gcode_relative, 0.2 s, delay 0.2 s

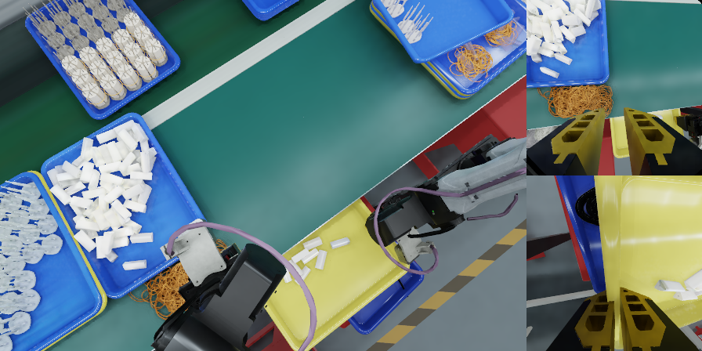R 22 -177 -81, 0 20 -98, 0 98 20, 4. L 158 144 158, 44 -15 -88, -7 -99 14, 25. Camera 124 85 744, 18 -14 -97, -58 -81 1

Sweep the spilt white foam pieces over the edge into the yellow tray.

T1 G91 G1 X-25.0 Y1.0 Z8.6 A0.5 B-0.1 C-0.2 S0.0
T2 G91 G1 X0.0 Y0.0 Z0.0 A0.0 B0.0 C0.0 S24.4
